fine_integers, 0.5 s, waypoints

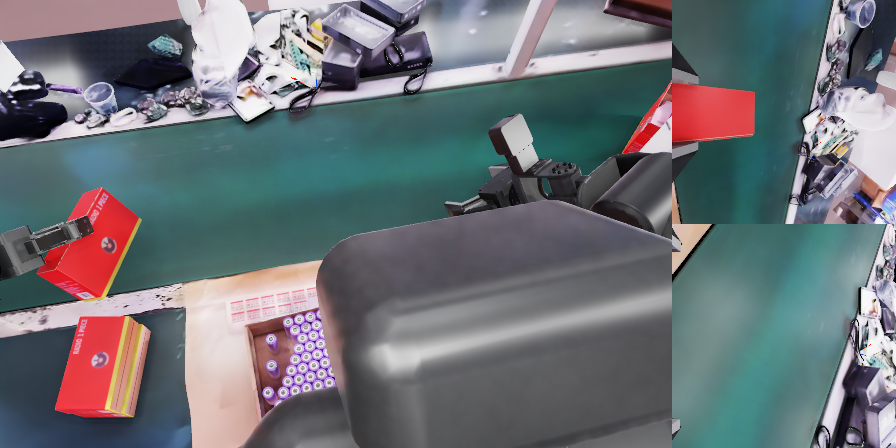R 433 -227 153, 61 36 -71, 51 -86 -1, 107. L 407 395 254, 63 -47 -61, -20 -86 46, 44. Camera 16 78 852, 48 -9 -87, -18 -98 0
43272,-22712,15278,-26329,-7126,-10864,10660,40731,39543,25351,24323,-214,9547,4385

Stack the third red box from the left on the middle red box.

43277,-22700,15278,-26328,-7139,-10866,10660,37807,40871,22926,23312,814,9415,3822
